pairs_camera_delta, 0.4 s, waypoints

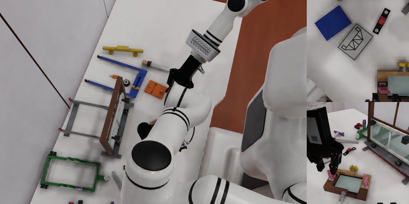R 57 -32 957, -56 74 37, -70 -66 26, 14. L 64 120 906, 0 37 93, -46 -82 33, 28. Camera 949, 0 -37 -93

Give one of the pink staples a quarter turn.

R: position x=+0 y=+0 z=+0 grip=-1 | L: position x=-8 y=+9 z=+18 rotation rx=+0.1 ry=-0.5 rz=-0.8 grip=+1
